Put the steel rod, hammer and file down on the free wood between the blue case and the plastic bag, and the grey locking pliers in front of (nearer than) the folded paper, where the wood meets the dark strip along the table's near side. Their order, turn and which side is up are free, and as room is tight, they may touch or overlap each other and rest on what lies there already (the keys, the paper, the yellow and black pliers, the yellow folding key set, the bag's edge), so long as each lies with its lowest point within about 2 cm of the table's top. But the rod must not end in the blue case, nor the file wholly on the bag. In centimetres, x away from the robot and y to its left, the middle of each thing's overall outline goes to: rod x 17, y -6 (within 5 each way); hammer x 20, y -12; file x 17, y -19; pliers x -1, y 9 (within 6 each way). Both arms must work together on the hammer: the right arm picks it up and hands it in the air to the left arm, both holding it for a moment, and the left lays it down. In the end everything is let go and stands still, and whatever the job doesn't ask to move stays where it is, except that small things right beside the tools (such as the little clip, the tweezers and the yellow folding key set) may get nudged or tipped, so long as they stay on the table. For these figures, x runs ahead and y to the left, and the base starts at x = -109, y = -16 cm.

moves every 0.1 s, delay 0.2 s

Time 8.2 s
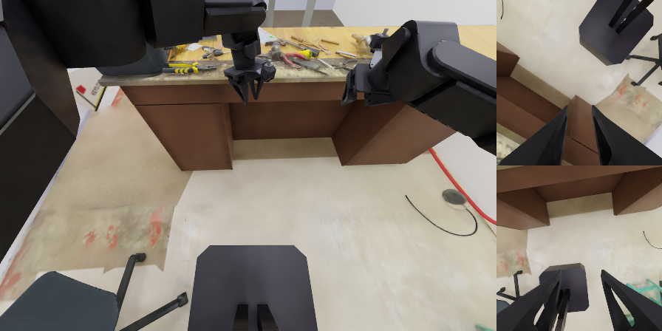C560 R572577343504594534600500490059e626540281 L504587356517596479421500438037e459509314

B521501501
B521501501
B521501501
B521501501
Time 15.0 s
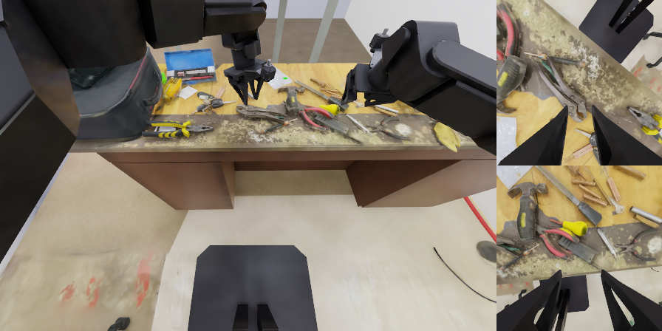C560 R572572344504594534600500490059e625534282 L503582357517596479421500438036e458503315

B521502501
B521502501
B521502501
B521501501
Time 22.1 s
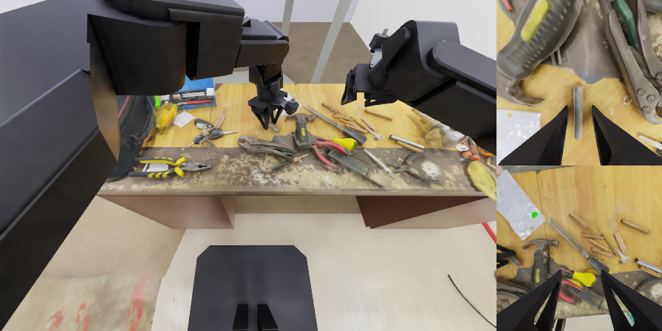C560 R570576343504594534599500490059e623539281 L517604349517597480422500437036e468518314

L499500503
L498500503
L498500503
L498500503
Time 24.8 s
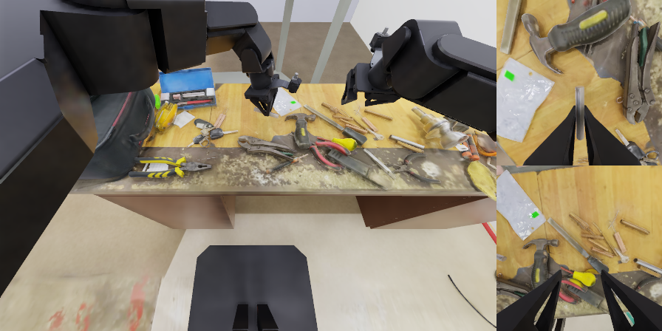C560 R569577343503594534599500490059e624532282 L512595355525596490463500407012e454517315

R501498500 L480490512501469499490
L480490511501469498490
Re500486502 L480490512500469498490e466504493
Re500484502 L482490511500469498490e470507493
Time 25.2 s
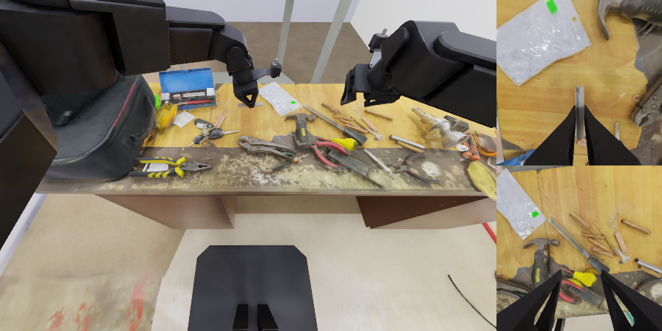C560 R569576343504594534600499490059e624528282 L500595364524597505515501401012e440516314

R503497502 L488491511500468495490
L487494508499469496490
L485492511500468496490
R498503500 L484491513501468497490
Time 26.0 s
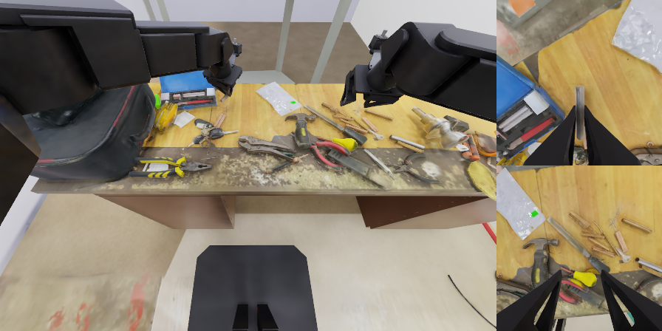C560 R569577343504594533599500489059e623525284 L481595377507597525592503460012e429521312

R460514508497499501500 L498511510500487497490
R461517507497500500500 L500514507500493497490
R462519506496500500500 L499516505500496498490
R463520505496499500500 L500509503
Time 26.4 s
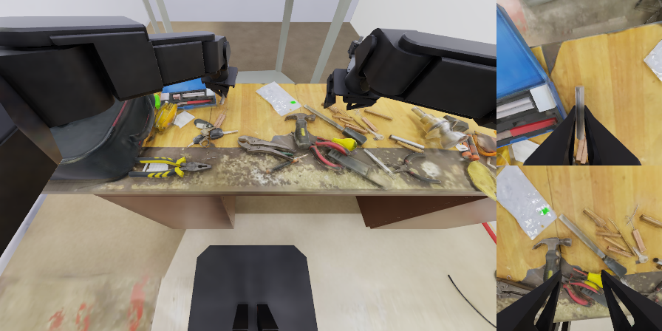C560 R556581345503595531599501488059e613526293 L477601380501597526599503486012e431527312

R465521504495500501500 L502502503
R474519502496500500500 L502499502
R481515502497500500500 L502499501
R490510500 L502500501
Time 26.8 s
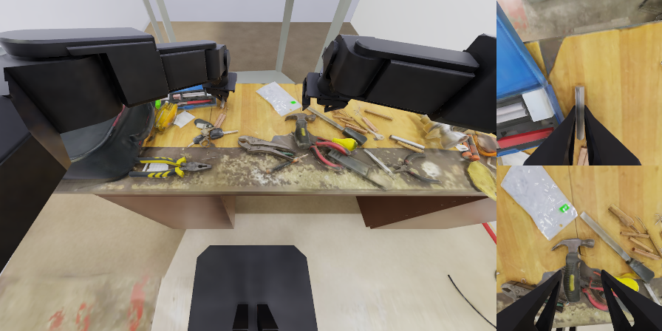C560 R545585347502596528599501489059e605529299 L476604381501596526599503487012e432530312

R495508499
R497506499
R497506499
R497506499
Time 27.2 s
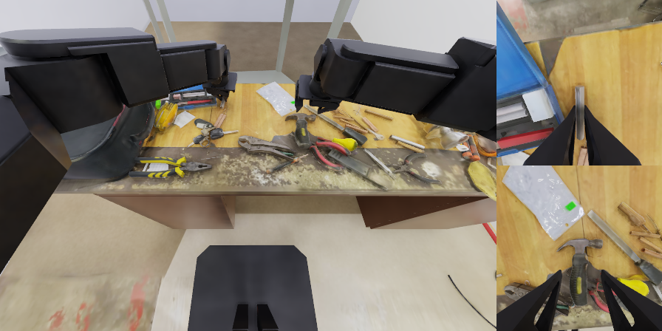C560 R542587348502596527599501489059e602531301 L477604381501596526599502487012e432530312

R497506498
R496505498
R497504498
R499502500
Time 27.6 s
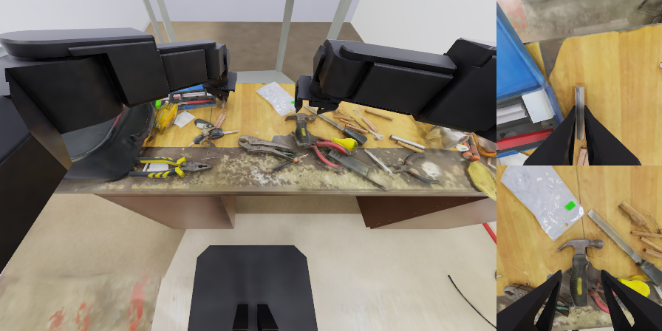C560 R542588347502596526599501489059e601531301 L477604381502596526599501488012e432530312

hold
hold
hold
hold
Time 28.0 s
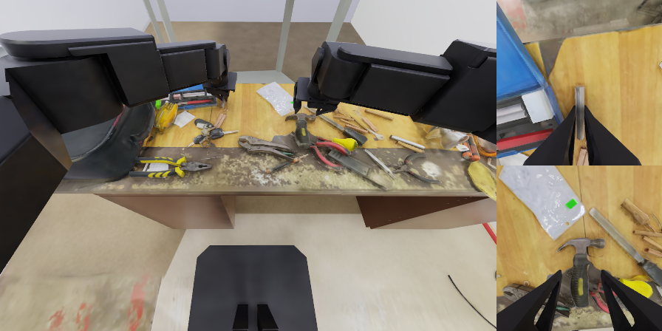C560 R542588347502597526599501489059e601531301 L477604381502596526599501488012e432530312

L500499500
L499498500
R500505500 L499498501501500500514
R501510501 L499498501501500500513
R501520501 L499494500500500500511
R501524502 L500490500
R501523501 L500477502
R501517502 L501465502
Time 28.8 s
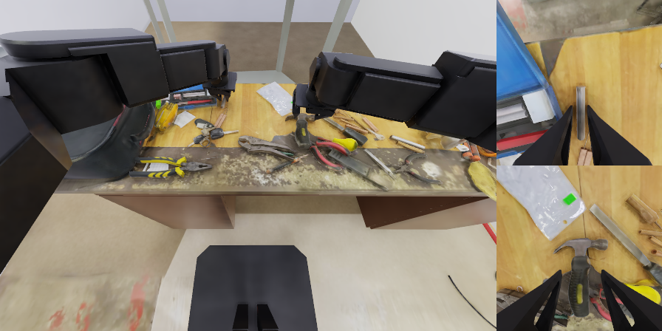C560 R542596347503597525599500489059e601535301 L477604381502596526599501488022e432529312

R501507504 L501462504503501500500
R500502504 L499464507504501500500
R499498504 L499477504
R499497504 L499486503
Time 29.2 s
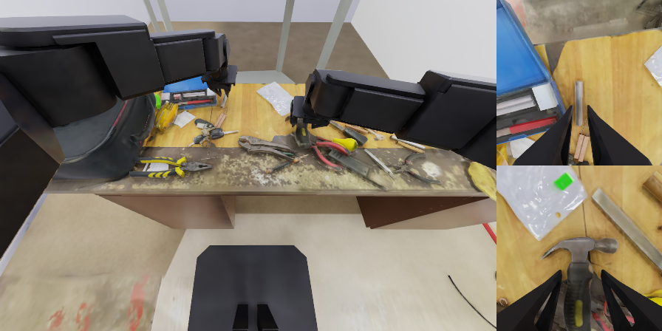C560 R543601347503597524599500488059e600540300 L477597380502597525599501488022e431526312

R499497503 L499488503
R500497503 L498488504
R500497503 L498488504
R500497503 L498488504
R500498502 L499489503
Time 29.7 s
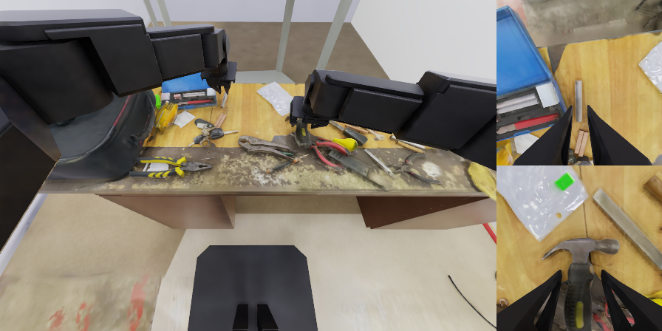C560 R542601347503597525599500488059e600540300 L477595380502597525599501488022e431525312

L500493502
L501497501
hold
hold
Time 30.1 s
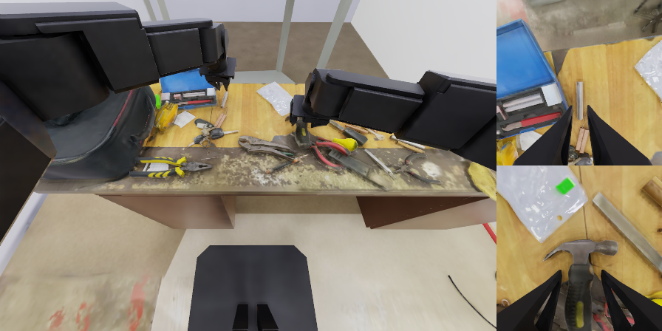C560 R542601347503597525599500488059e600540300 L477593381502596527599501488022e430523312

R500500500500501499460
R500500500500501499460
R499500500500500500460
R501499500500500500468
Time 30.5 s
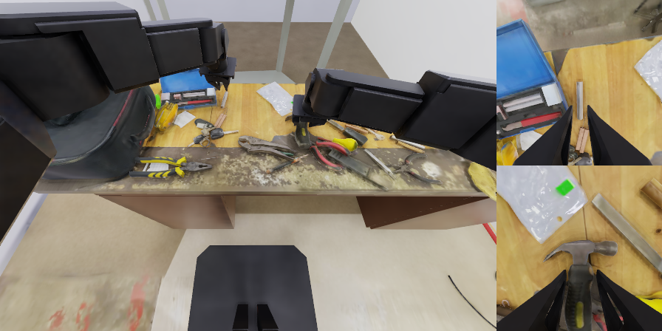C560 R542601348503597525599500488040e600540300 L477593381502596527599501488022e430523312

R501500499500500500468
R501500500500500499468
R501495500 L502497499502501497506
R501490500 L505495497503503494506
R499481500500499501490 L510490491505507488509
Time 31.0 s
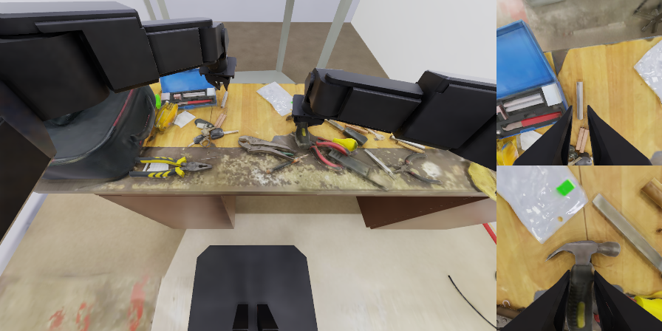C560 R542601348503597525599500488034e600540300 L477592381503596527599501487023e429523312

R499470502 L514488487508509483506
R494458508508495508490 L518486482509511480509
R493454511513491513490 L520491478507513479506
R494457510515489520490 L520491478508513479509
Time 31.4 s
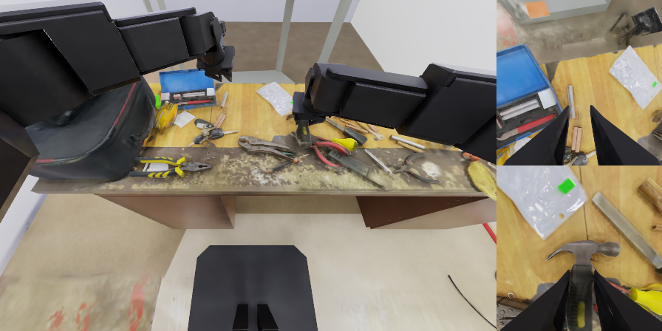C560 R541596347501597525599501490034e601538300 L481584381523590538596485478033e420524308

R492463509517487524490 L518488481509511479506
R491467507516487526490 L518488481508511479509
R492464508517487525490 L518488481508512479506e482530483
R493460512519487525490e518528469 L517488482508511479508e487532484
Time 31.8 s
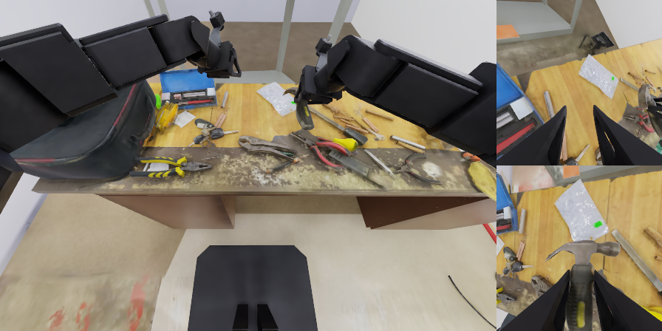C560 R535580353464583543593533514034e612543290 L490575375558569543580461455043e408533301

R495460513518488525490e512527473 L515489484508510479506
R497463515516489526490 L515489485509510480509
R500468516516489525490 L514487487509510480506
R500465518517490525490 L513490487507510480508
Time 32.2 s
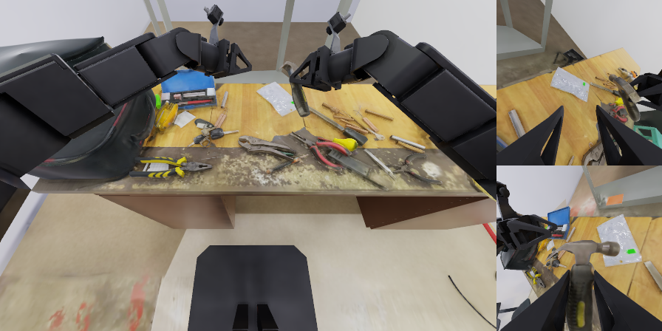C560 R527564355428550547569556546034e617554281 L499566368583541539556449434053e403542296

R499466520516490525490 L511492492506508480506
R492466518516488525490 L513493492507509479509
R491466518515487526490 L517491491507510479506
R493468519514488525490 L515494494506508481506
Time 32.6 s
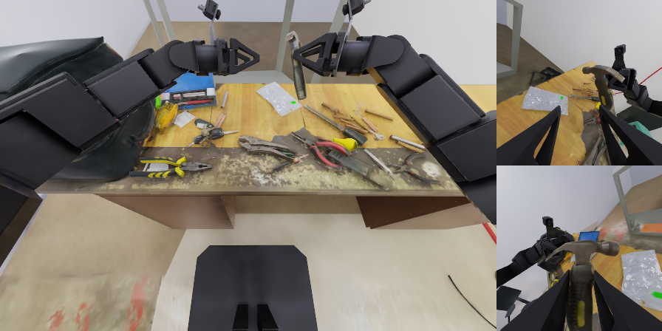C560 R525551360408511538537559572034e612561280 L505556362596508526526448419062e405549295

R495471521513490523490e457511528 L513495495506507482500e527526504
R498471520510494518490e464504525 L510500498504505487500e523522502
R499471517508497514490 L507505501501503491500
R502480508505498507490 L502509502500500497500
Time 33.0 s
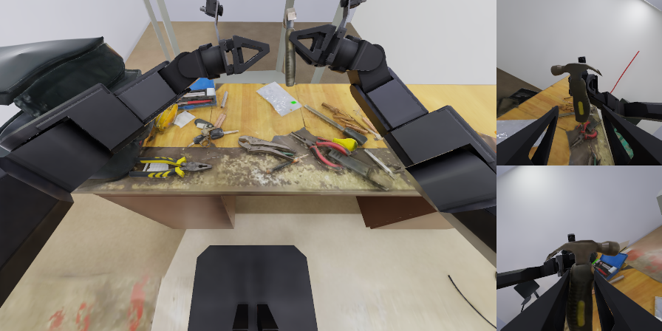C560 R521543364405477520506552585034e600566287 L511549357597480512502454411066e413555296

R503485507502500503490 L499510504
R503487502502501502490 L500511501
R502485501503500502490 L500510500
R501485500503500502490 L500510500
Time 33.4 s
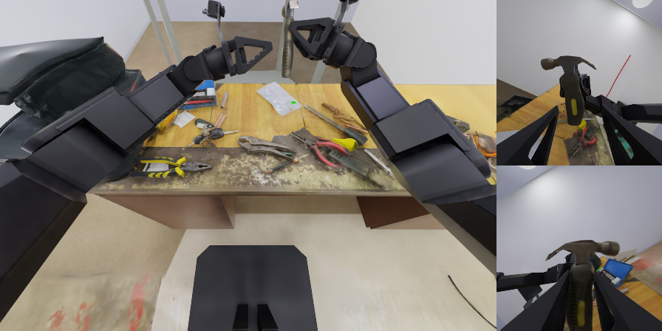C560 R521542366406472518502550587034e595566290 L511548358597477511499455411066e416558297

R502485501503500502490 L500510500
R501487500 L500509500
R500492500 L500505501
R499497499 L500502501
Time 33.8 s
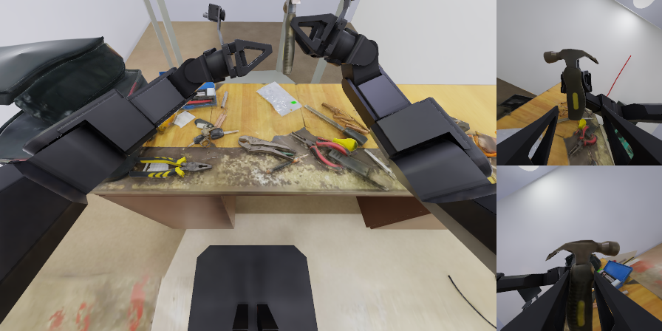C560 R522540366406471518502548588034e595566291 L511550358597477512500454411066e416558297

R499498499
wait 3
L507501500500501500496
L513501500
L524499501499501499500
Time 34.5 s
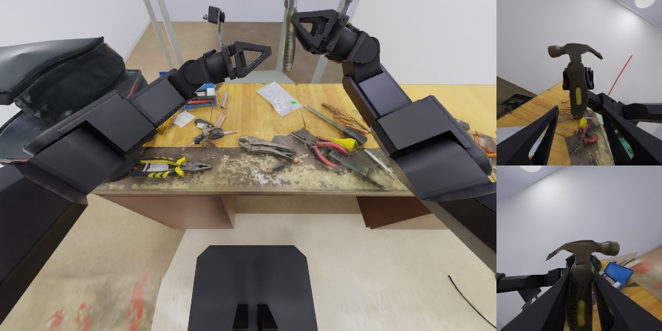C560 R522538366406470517501548588034e595565291 L511551358597478512500454411066e416559297

L531495502
L531494502
L526491502
L515491503
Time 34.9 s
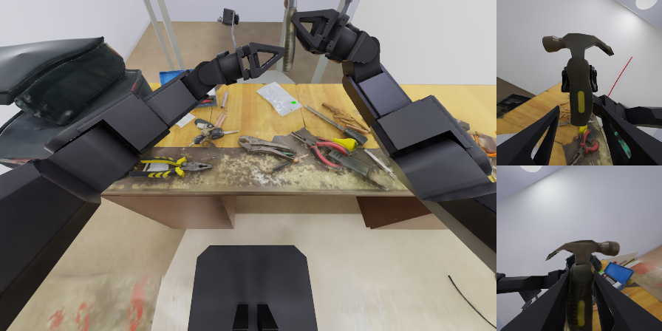C560 R522538366406470517501548588034e595565291 L520551358596477512499452412063e422560299

L508491504
L503494503501501500460
L501495502501501500460
L501494502501500500460
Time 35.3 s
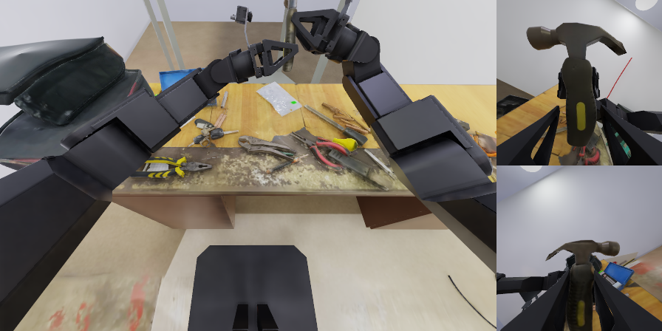C560 R522538366406470517501548588034e595565291 L526550359596476512499452412056e427560301

L501493501501500500467
L501493501501500500467
L501493500501500500467
L501494500
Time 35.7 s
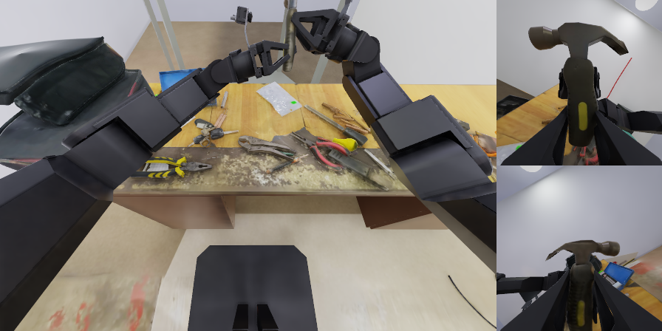C560 R522538366406470517501548588034e595565291 L526550359596476512499452412034e427560301

L500495500
R499502499 L499497501
R499503499 L499498501
R499503499
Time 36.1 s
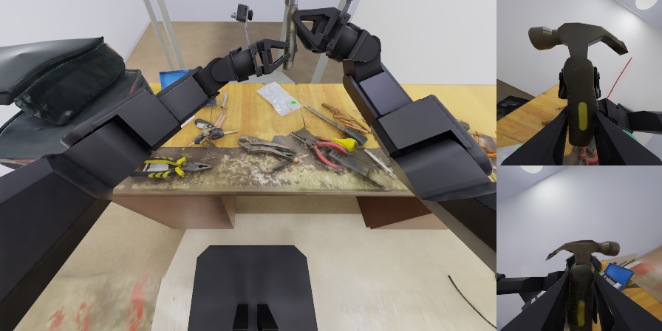C560 R522537366406470517501547588034e595565291 L526550359596476512499453412034e427559301

R499503499
R499503499
R499503499
R499503499499500499528
R499503499499500499528
R503503498500500499525
R509507501499501499506 L500497498
R523514500498501498500 L499498499500500501490
R534521499497502496500 L498499500499499502490
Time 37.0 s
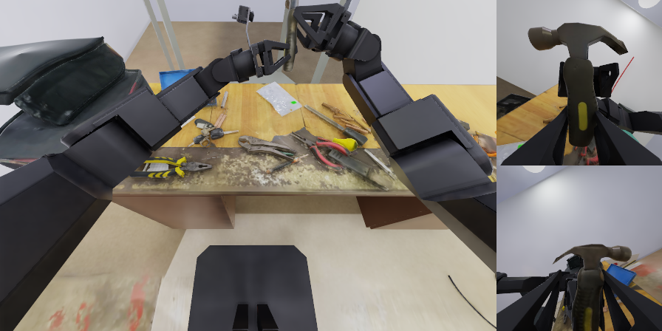C560 R521536365406468516499546589059e597565291 L526551360597478512500452412034e427559301

R543534499495505486494 L492506505495494508490
R544544499493506477494 L483514510491490515490
R538551495492506468492 L474519509488487520490
R530553495491506463500 L478516502488488522490
